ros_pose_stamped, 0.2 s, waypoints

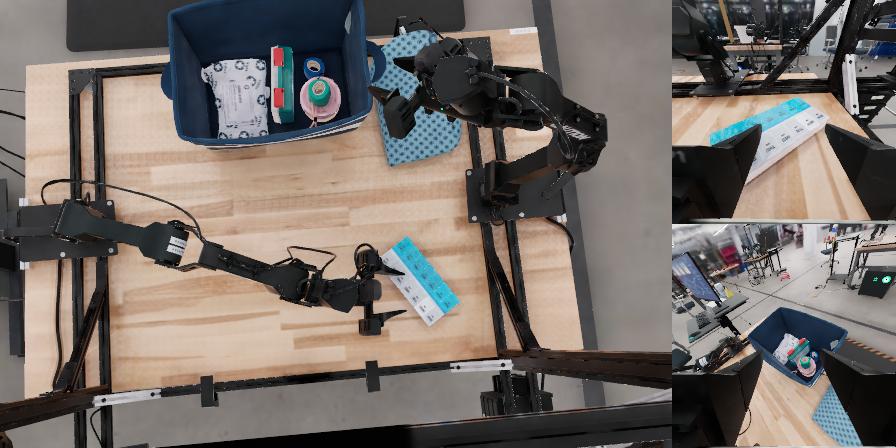R 111 -193 482, 52 71 -47, 71 -67 -21, 66. L -207 -218 75, -5 -94 -35, -100 6 -1, 71. Camera -298 -73 1479, 18 -2 -98, -9 -100 0
right_pose: {position: {x: 0.1108, y: -0.1926, z: 0.4817}, orientation: {x: -0.808, y: -0.289, z: -0.426, w: 0.285}}
right_gripper: {position: 0.0655}
left_pose: {position: {x: -0.2067, y: -0.2175, z: 0.0747}, orientation: {x: 0.563, y: -0.599, z: 0.393, w: 0.413}}
left_gripper: {position: 0.0714}

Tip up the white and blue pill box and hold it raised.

right_pose: {position: {x: 0.0869, y: -0.1879, z: 0.4571}, orientation: {x: -0.818, y: -0.279, z: -0.389, w: 0.317}}
right_gripper: {position: 0.0662}
left_gripper: {position: 0.0716}
